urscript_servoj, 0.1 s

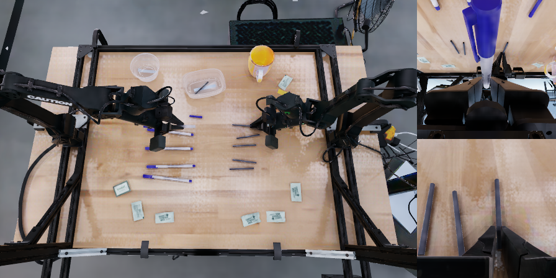R joints -14 87 8 40 -9 -7, 53 -168 10, 6 77 -63, 100 -7 0, 4. L joints 1 77 46 -11 1 1, -2 77 154, 0 -76 -65, 100 -1 0, 8. Camera -309 -17 972, 31 1 -95, 1 -100 -1
servoj([-0.2524, 1.5150, 0.1394, 0.6897, -0.1538, -0.1178]) # right
rq_move(242) # right
servoj([0.0209, 1.3417, 0.8113, -0.1846, 0.0094, 0.0154]) # left
rq_move(229) # left

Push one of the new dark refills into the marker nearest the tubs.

servoj([-0.2547, 1.4667, 0.1491, 0.6332, -0.1553, -0.1148]) # right
rq_move(255) # right
rq_move(255) # left
